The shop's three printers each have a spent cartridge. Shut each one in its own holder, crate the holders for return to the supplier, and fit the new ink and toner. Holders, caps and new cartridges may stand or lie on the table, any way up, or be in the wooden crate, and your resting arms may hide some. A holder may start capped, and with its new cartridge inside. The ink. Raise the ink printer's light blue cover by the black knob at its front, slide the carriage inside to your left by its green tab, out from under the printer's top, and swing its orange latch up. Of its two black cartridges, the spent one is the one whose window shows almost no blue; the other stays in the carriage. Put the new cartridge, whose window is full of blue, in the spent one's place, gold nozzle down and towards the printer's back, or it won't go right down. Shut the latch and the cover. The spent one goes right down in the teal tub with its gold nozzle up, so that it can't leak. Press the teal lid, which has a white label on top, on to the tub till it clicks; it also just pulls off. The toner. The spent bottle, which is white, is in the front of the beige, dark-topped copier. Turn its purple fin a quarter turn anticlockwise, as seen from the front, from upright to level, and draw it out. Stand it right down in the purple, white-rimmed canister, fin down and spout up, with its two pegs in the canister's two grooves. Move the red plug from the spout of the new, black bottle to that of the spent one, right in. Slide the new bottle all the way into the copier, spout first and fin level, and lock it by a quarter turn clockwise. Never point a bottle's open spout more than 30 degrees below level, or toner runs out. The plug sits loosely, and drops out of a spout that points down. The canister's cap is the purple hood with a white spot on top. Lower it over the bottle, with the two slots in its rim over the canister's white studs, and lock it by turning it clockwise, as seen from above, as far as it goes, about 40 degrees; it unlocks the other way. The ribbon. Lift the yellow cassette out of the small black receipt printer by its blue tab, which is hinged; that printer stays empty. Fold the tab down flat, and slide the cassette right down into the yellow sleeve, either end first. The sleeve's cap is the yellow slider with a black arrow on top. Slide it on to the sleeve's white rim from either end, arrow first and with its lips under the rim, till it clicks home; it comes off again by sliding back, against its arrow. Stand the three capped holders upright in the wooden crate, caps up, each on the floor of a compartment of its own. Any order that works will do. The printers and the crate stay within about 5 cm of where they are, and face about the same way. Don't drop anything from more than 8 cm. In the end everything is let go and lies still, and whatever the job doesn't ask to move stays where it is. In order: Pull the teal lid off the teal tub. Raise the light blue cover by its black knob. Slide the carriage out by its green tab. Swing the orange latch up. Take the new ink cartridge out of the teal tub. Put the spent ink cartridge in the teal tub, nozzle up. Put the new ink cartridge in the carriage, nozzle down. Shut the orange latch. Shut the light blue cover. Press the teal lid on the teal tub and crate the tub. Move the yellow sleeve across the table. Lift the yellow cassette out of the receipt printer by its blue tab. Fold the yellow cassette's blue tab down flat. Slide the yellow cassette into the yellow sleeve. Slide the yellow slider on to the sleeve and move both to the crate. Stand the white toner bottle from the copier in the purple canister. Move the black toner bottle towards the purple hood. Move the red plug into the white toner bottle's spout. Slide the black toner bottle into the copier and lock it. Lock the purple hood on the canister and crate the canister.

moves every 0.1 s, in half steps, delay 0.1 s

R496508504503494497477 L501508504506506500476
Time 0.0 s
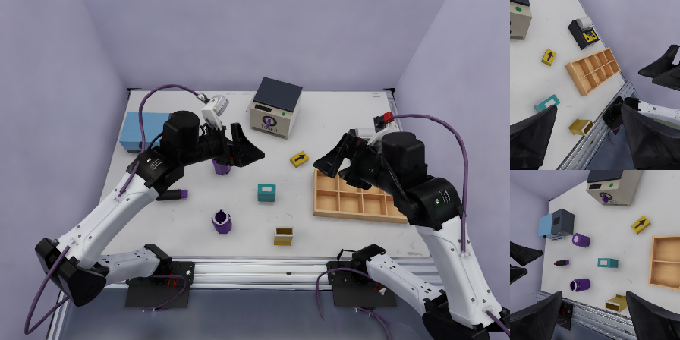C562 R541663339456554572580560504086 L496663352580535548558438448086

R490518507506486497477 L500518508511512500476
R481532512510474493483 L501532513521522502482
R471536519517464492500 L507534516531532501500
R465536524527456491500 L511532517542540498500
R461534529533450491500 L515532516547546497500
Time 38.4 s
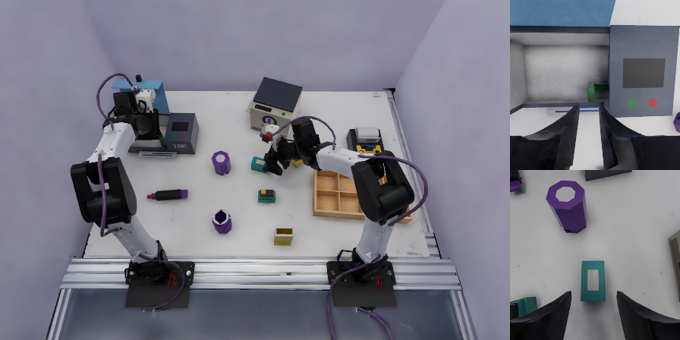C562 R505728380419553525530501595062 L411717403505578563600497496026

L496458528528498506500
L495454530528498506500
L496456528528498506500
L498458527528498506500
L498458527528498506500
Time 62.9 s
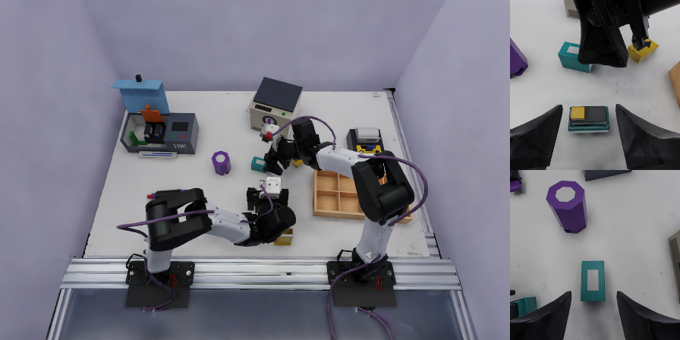C562 R505727380419553525530501595062 L507727354503526596600500497071

hold
hold
L497500500500498500460
L497500500500498500460
L497500500500498500460
L497500500500498500460
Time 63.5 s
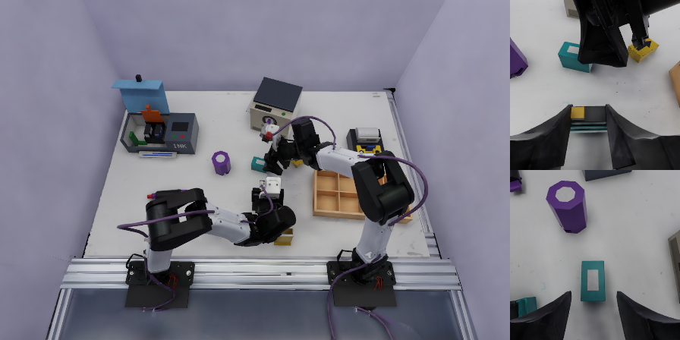C562 R505727380419553525530501595062 L507727354503526596600500497043

L497500500500498500460
L497500500500498500460
R515490510500506500500 L497480500
R532478522499510501500 L497462500
R557474537500518500500 L499448499
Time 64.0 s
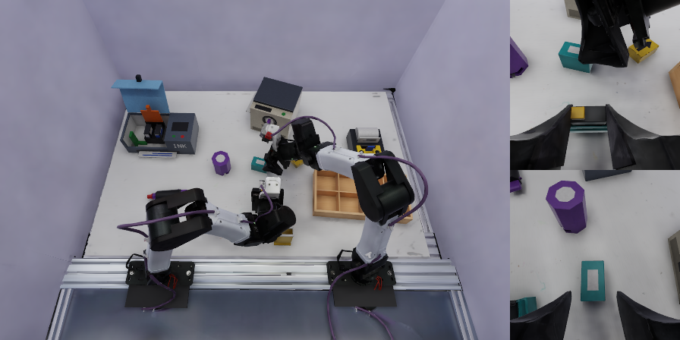C562 R506727380419554525530501595062 L506727354502526596600500497044

R574470549501522501500 L501434501
R565466546503520503500 L508428503
R564484544503520503500 L510422510500500486490
R561500541501518501500 L508422514499502482490
R564512542501518501500 L507424516496504479490
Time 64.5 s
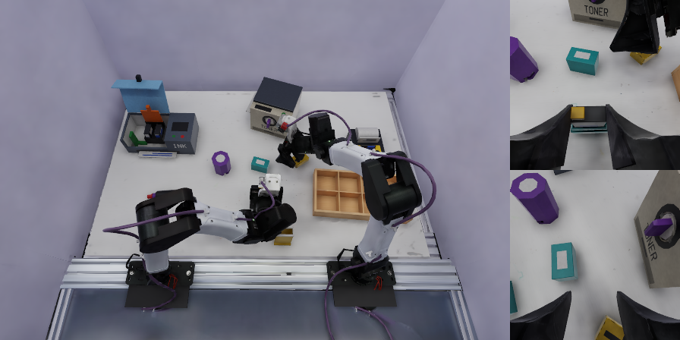C562 R519726388424554536543501590062 L504722354501528596600504498044

R544512532501514501500 L502432528494506467490
R521510519501508501500 L500440535491510456490
R500512506 L496452542489516447490
R496514501 L492462541490520443490
R496516501 L500464538492524439490
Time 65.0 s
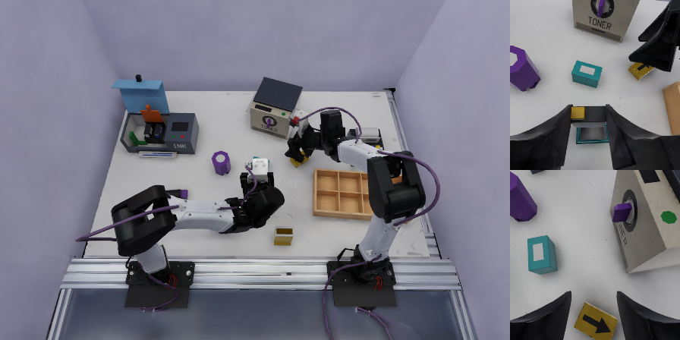C562 R527726393427553542550500587062 L500715360506534594599489497044

R496516498 L512458536495526433490
R496516498 L517452536496528429490
R497516497 L517446536498528428490
R496512496 L519440537499528426490
R497506497 L522436537501528428490
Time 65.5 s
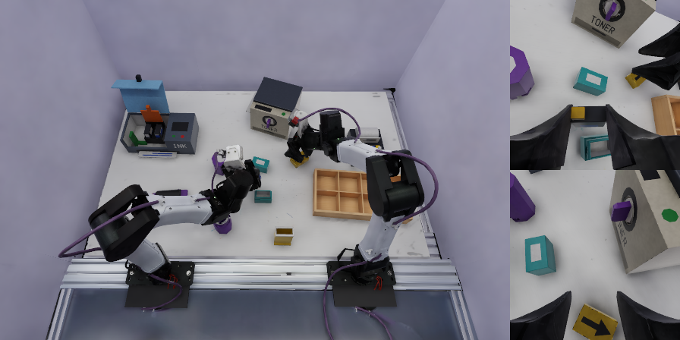C562 R526727393427553543550500586062 L493717368522539589592461494044

R497502497 L523432536502530426490
L522428535504530428490
L519426532505530429490
L520428525508530435490
L522434518509528445490
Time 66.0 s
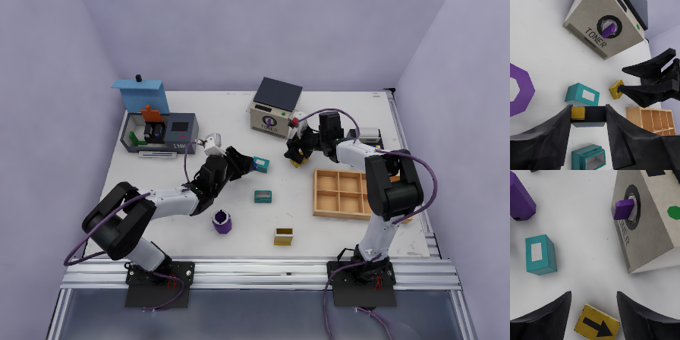C562 R526728393426553542550501587062 L489715377539535585573432494044

L522442509508526454490
L521442505510524461490
L517442503512522464490
L511446503514520468490
L508448503514520471490
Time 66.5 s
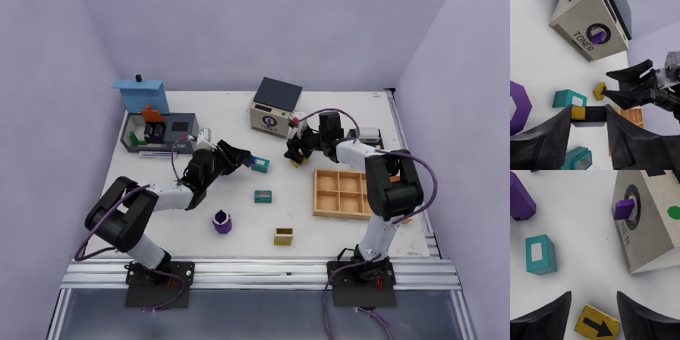C562 R526728393426553542550501587062 L488713380551529581558419493044

L508448503514518474490
L514448500515516478490
L517450498516514482490
L520454495517514486490
L516454496519512488490
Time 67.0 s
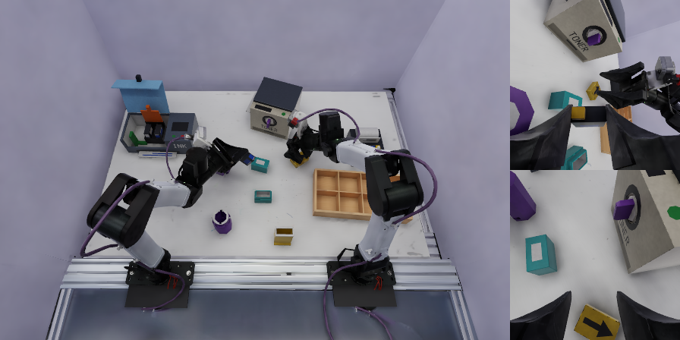C562 R526728393426553542550501587062 L487712381556526579550414492044

L514456498517510489490
L513456499517508489490
L510460499516506491490
L508468500513504493490
L506476500510502496490
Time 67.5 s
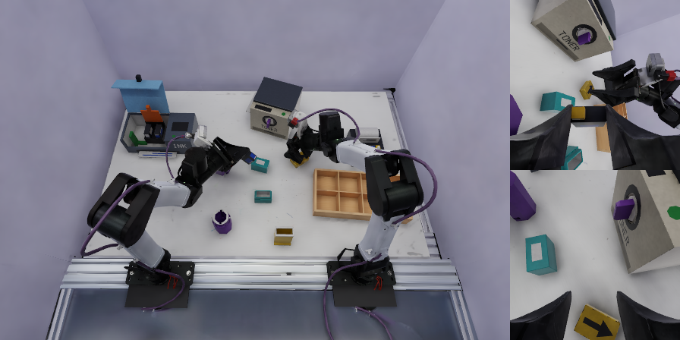C562 R526728393426553542550501587062 L488709381560520577547412487044

L503484500506502497490
L500492500
hold
hold
hold
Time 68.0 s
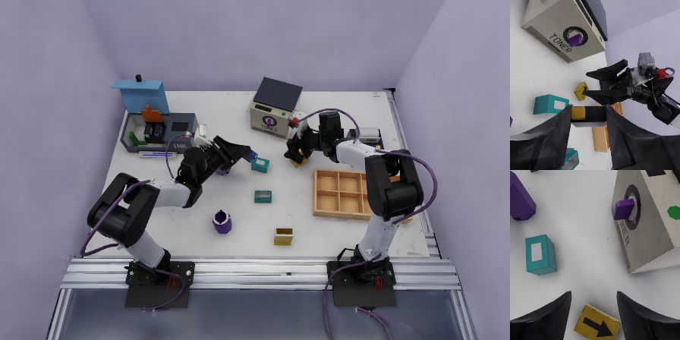C562 R526728393426553542550501587062 L489706381561516577545412483044

hold
R488484490501498504486
R474470481504496507486
R459446465507494513490
R446416457511494517500
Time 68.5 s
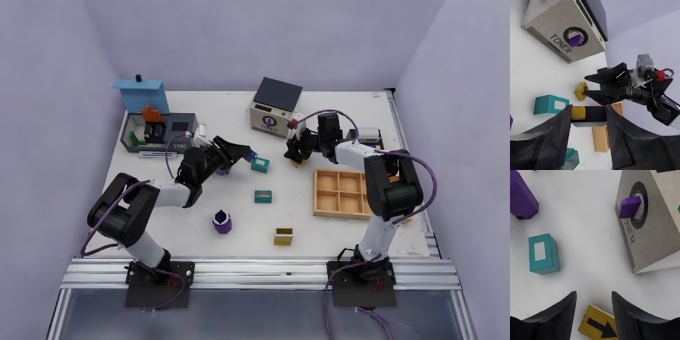C562 R524729390426554540549503587048 L489706381561516577545412483044

R441384452518494525500
R436368447520494527500
R438372437517494530500
R440382430516494532500
R446414449511496526500
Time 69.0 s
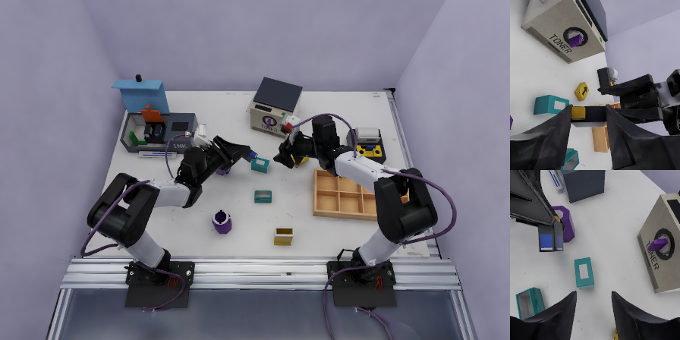C562 R512711377417541539543502590048 L489706381561516577544412483044

R456444470508498520500
R463466493507500516500
R475480499504502513500
R479486501504502510500
R480486502503502509500
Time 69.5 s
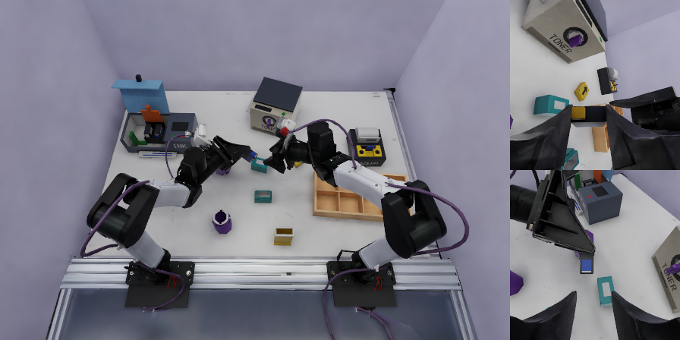C562 R505705372413533537540503591048 L489706381561517577545412483044

R480490502504502507500
R480492502504502507500
R481496504503502506500
R489498505
R494496508
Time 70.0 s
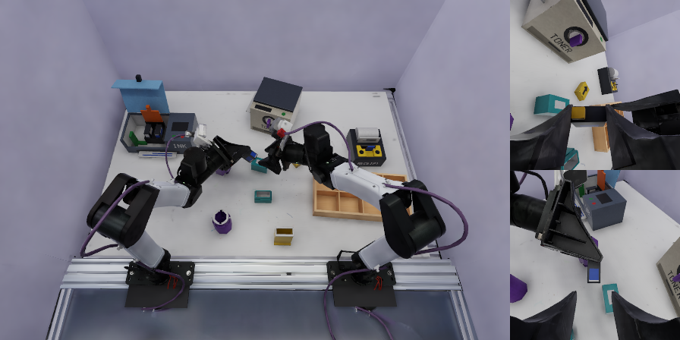C562 R501704371412530537540503592048 L489706381561517577545412484044

R498496510
R498494510
R500494508
R500496508
R498496507
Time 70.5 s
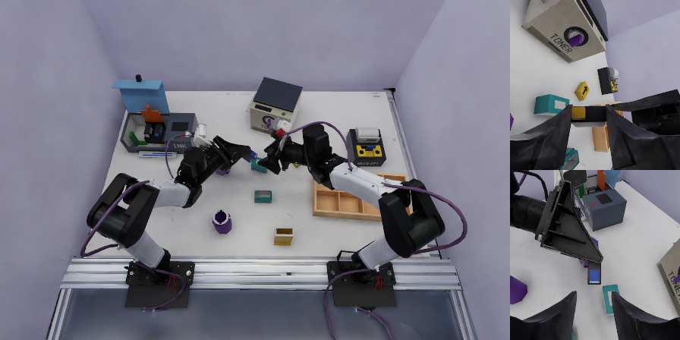C562 R501704371412530537540503592048 L489706381561517577545412484044

R500498506
R501498504
hold
hold
hold
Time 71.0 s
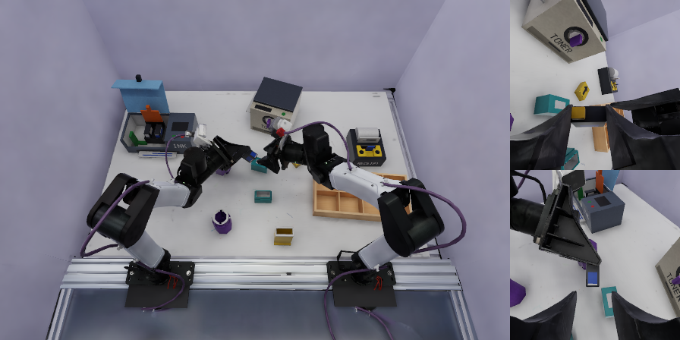C562 R501703372412528538541503591048 L489706381561517577545412484044

hold
R496504501
R491508503
R487510504
R484512507
R483506505
R483502505
R481500507
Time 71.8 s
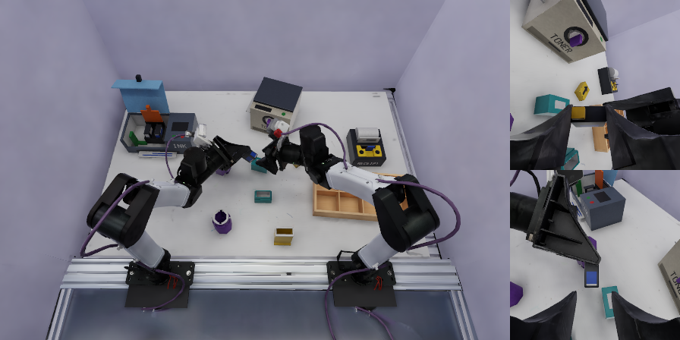C562 R499707372412530538541504591048 L489706381561517577545412484044

R480498508
R479498509
R480496511
R480492511
R478490512504502504500
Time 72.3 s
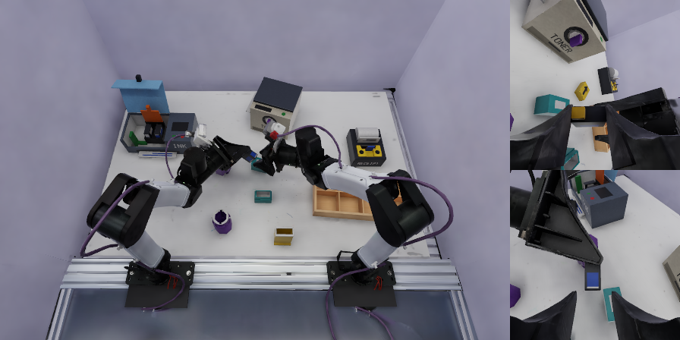C562 R497710373413531538541505591048 L489706381561517577545412484044

R477488513505500506500
R476488515505500506500
R476486515507500504500
R476484515507500504500
R474482516507500504500
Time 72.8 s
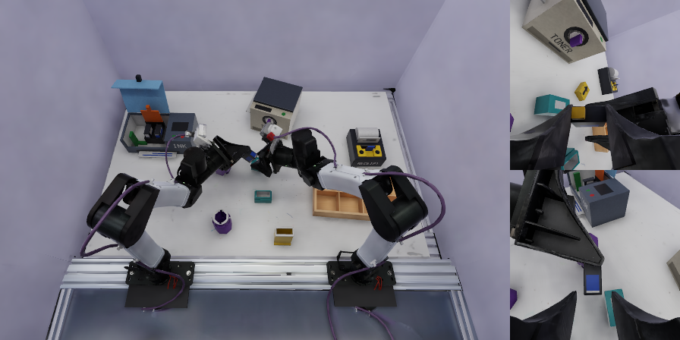C562 R495713373413531538541506591048 L489706381561517577545412484044

R474482516507500504500
R475486518507500504500
R476486515507500504500
R480482514507500504500
R484478512507500504500
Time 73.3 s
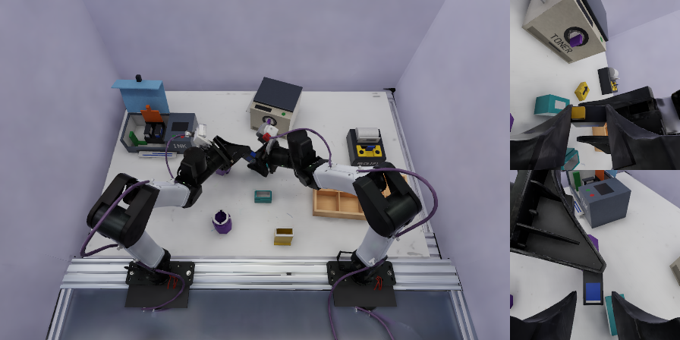C562 R493715374413531538542506591048 L489706381561517577545412484044

R486474511507500504500
R488472511507500504500
R487474510507500504500
R488474508506500503500
R490478507506500503500
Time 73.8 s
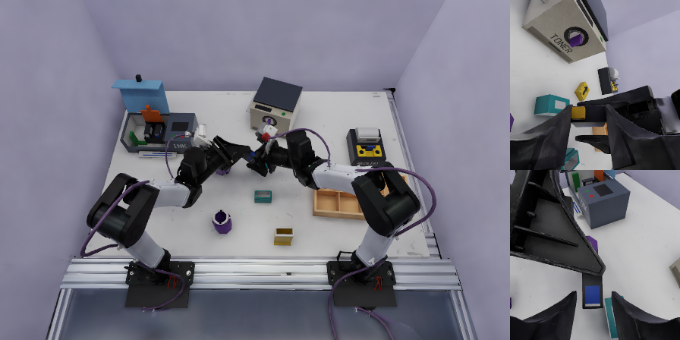C562 R492714375413530539542505591048 L489706381561517577545412484044

R493486504
R499494501
hold
hold
R500498500500500500460
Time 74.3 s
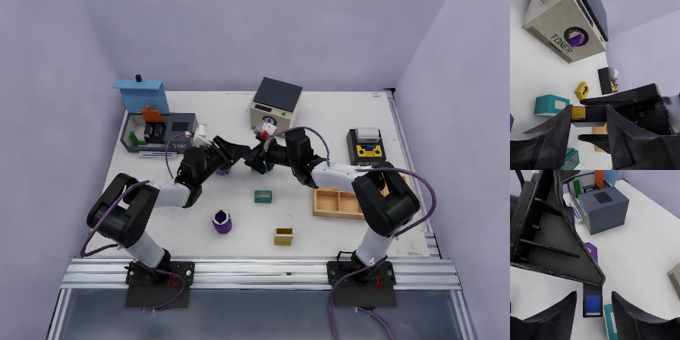C562 R491712376412528539542504591048 L489706381561517577545412484044

R500498500500500500460
R501498499500500500462
R500498500500500500481
R500500500500500500481
R500498500500500500481
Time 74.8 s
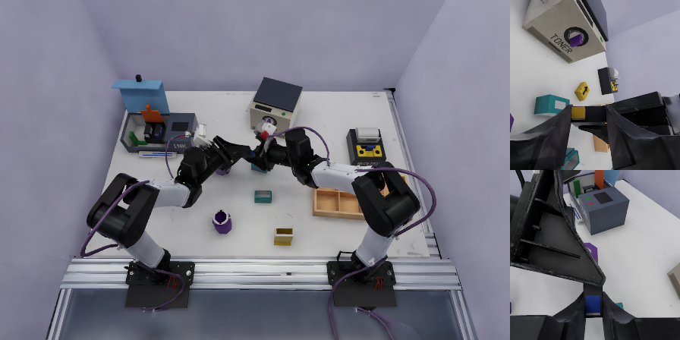C562 R490712376412528539542504591020 L488706381561517577545412484044

R500498500 L500500500500500500528
L500498500500500500528
L500500500500500500527
hold
hold
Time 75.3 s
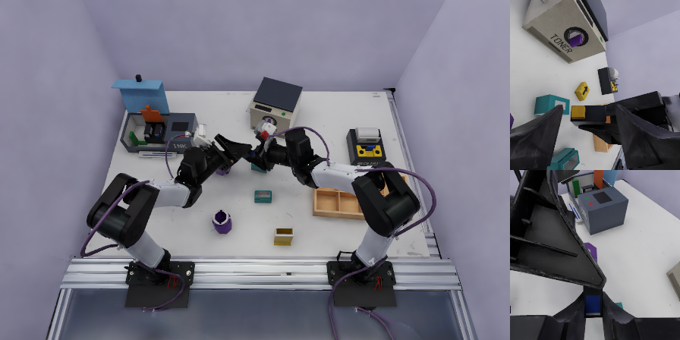C562 R491712376413528540542503591020 L488706381561517577545412484071

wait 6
L485494490
L469488479
L450484470500498500500
L443486463
R495504491497500497490 L434500480494496508500
R488512481495502491490 L426514498488492514500
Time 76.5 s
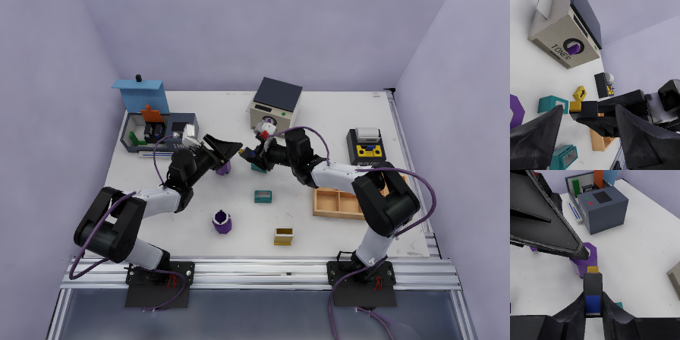C562 R491712376413529539542504591020 L480700379558512581544412482071

R485514478493502490490 L438526507485490517500
R484518471491504484490 L436534514481488518500
R487520468489506480490 L437532521481486518500
R488522467488508478490 L430524530484482518500
R488526459488508476490 L421508536487480518500
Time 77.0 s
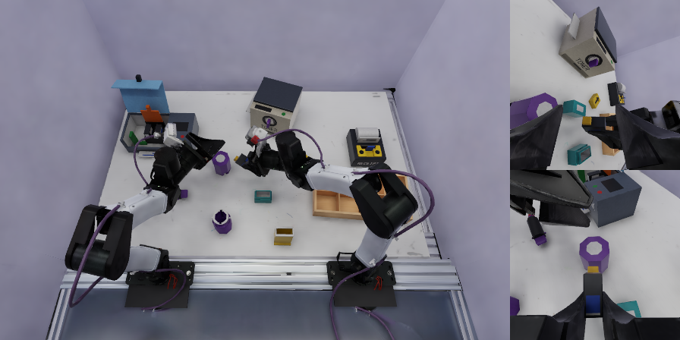C562 R486716370415537537542505591020 L465701382547520586552415491071

R491528453488510473490 L418500536490478518500
R494530453488512470490 L416498533490478518500
R496528452487512468490 L413498527487478518500
R497526456488512470490 L415502520485478517500
R501526460490512471490 L423502515485480517500
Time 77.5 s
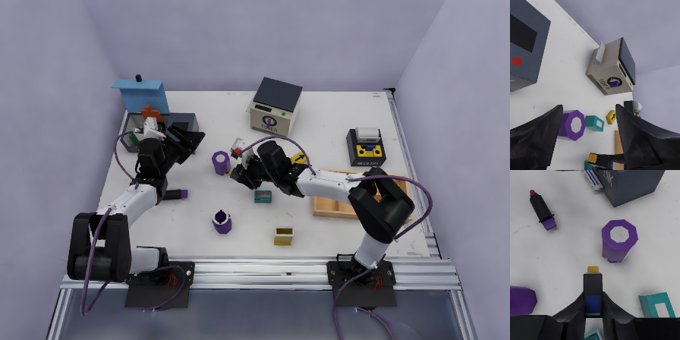C562 R481721359424554535544505590020 L446701389529529592561421506071

R507526469491512476490 L440502510488484514500
R509534475492512477490 L466504505490492510500
R510538482495510480490 L484504504491496505500
R509540486495508483490 L496502504494500503500
R507542487495508486490 L498496504
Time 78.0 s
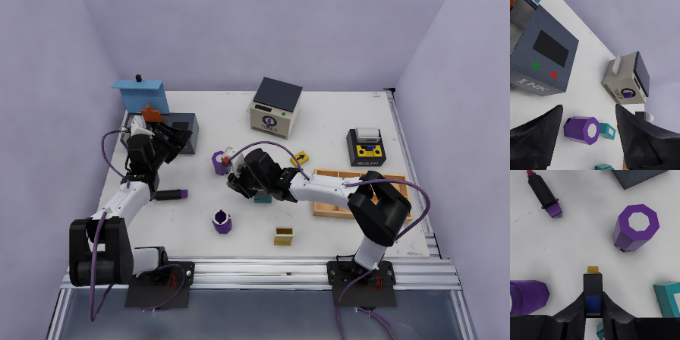C562 R481723353430563535547503588020 L439702389521534592564424514071

R507544490495506486490 L500492506
R506544492495506486490 L500492506
R505542490495504486490 L500492506
R505540490496504487490 L500498503
R505538490496506487490
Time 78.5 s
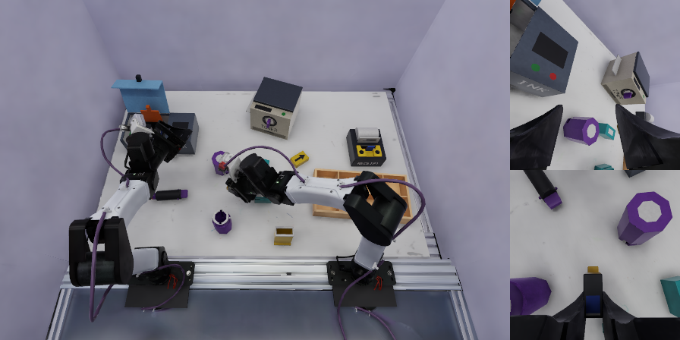C562 R480727351434567535548501588020 L439700390520534592564425514071

R506534495496504490490 L500506500
R509530497496504490490 L500504500
R510526502496504493490
R508524503497504494490
R508522503497504494490
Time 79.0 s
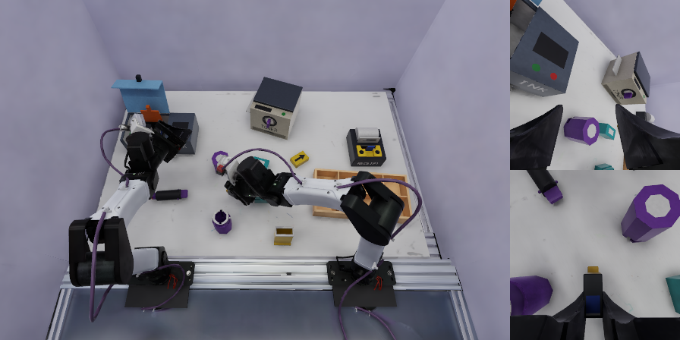C562 R480728350436568535548501587020 L439701390520535592565425514071

R508522503497504494490
R508520503497504494490
R506514503
R504508502
hold
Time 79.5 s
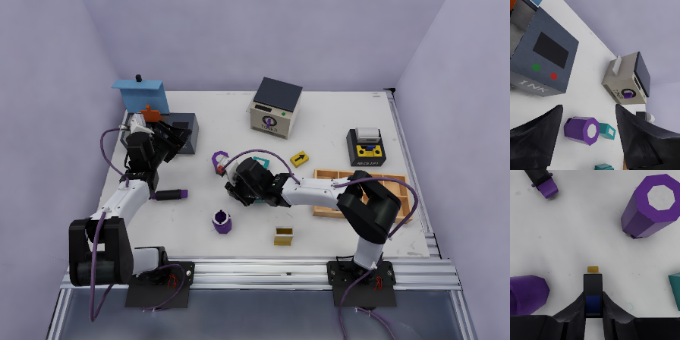C562 R481731350438570535550501587020 L439701390520535592565425514071

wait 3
R503508503
R504516504
R504518504
R503522503
R503522503
R501524504
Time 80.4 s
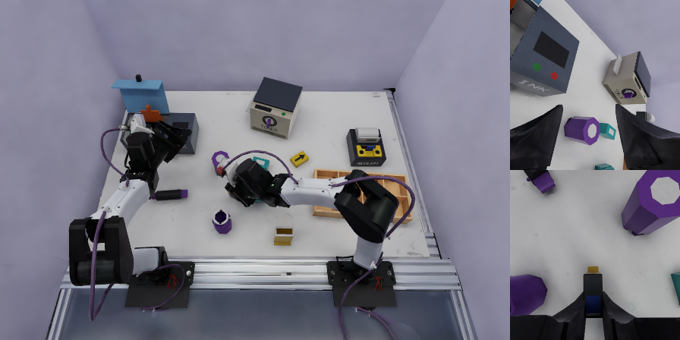C562 R481733350439571535550501587020 L439701390520535591565425514071

R504522502
R507526502500500500490
R508528500
R508526500
R508524500500500500528
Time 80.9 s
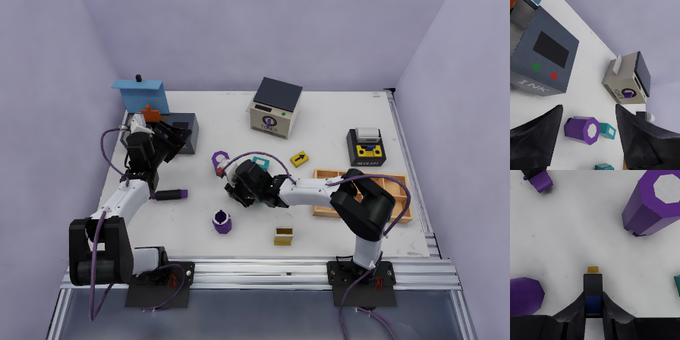C562 R481735350439571535550501587020 L439701390521535591565425514071

R508518500500498500528
R507514499500498500526
R509516497
R509516497
R510516496
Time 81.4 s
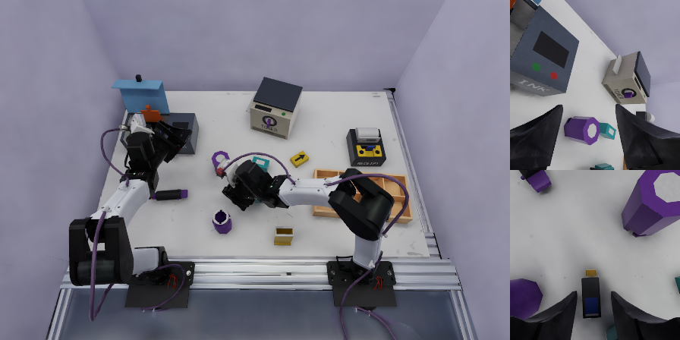C562 R481736351439571535550501586047 L439701390521535591565425514071

R507514496
R504508496
hold
hold
hold
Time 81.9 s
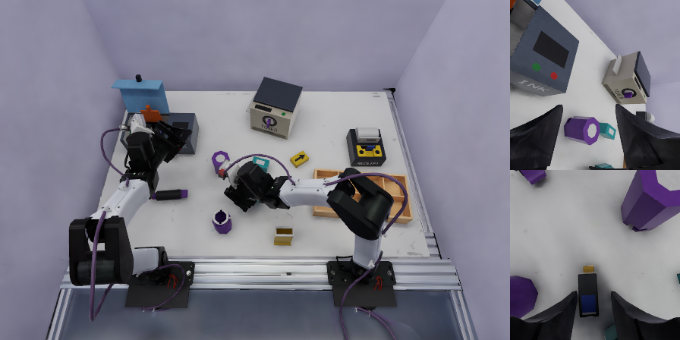C562 R482738351439571535551501586047 L439701390521535591565425514071

hold
hold
R504486496 L491500505503500509461
R510474493 L480498511505502514461
R516460491 L463498516508502526471
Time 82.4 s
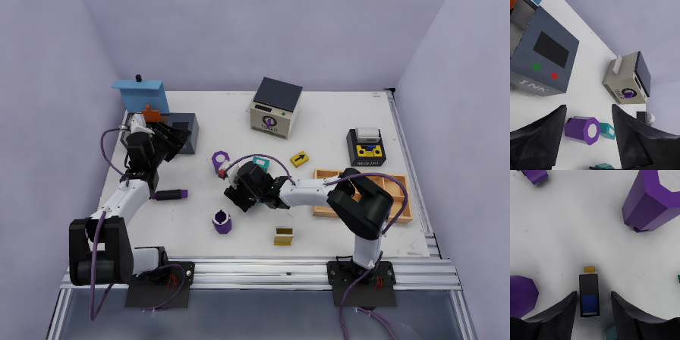C562 R482738350439571535550501587047 L438701390520535591565426514047

R522446488 L450494523513504534500
R524434485 L441492528516506543500
R524430485 L437492529518510549500
R522450488 L431494529518510551500
R519470491 L430496528518512554500
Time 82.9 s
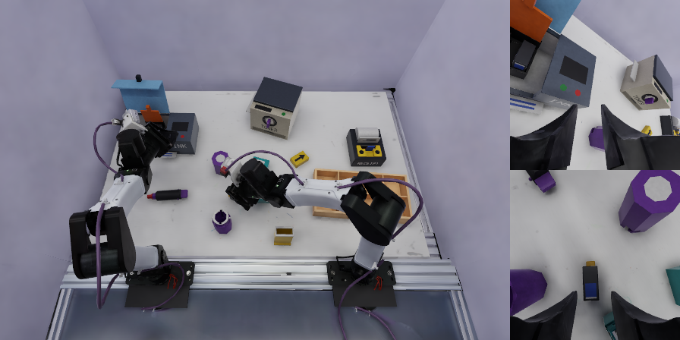C562 R484730349438570535550501587047 L427703394514534593579439511032

R514484492 L428502526520512556500
R511488495 L430510525518512557500
R509486497 L430524522518510557500
R509484497 L430532519518510557500
R506482497 L452524513514510544500
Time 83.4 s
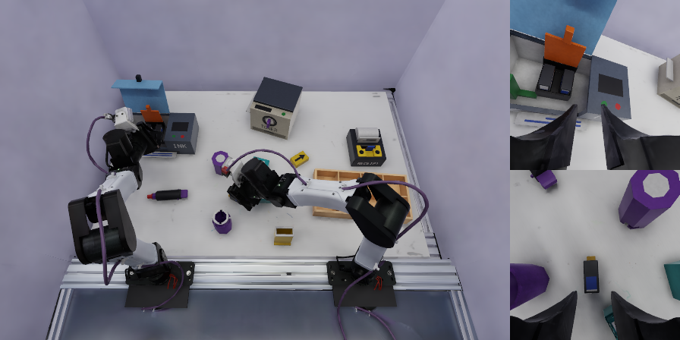C562 R485730348439572534550501587047 L413707398508531595594465504032

R503482500 L452530507513508543500
R499488501 L456534500512508541500
R499496501 L463536496509508536500
L469546499505506528500
L481540507504506524500
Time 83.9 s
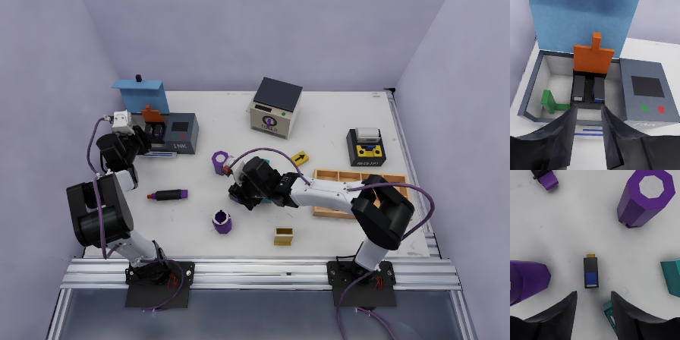C562 R486727348439572534550501587047 L402712401503526597599488500032

R497500503 L488534511505504520500
R497500503 L490532510502504517500
R497500503 L493516504504502513500
R497500503 L497508506503502509500
L500506508503502506500
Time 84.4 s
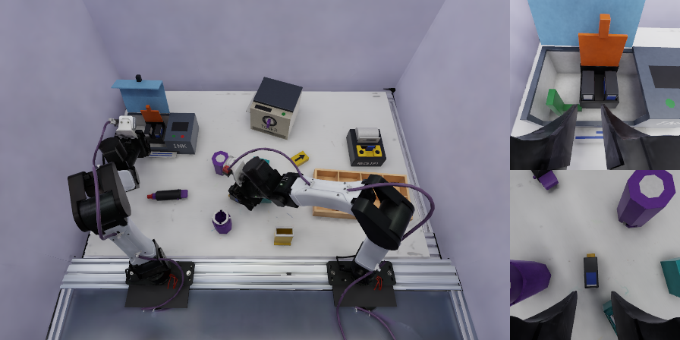C562 R486727348439572534550501587047 L399718402503526597600498497032

R497500503 L502510511
L504512516
L505508520
L504500519
L505496514506500503500
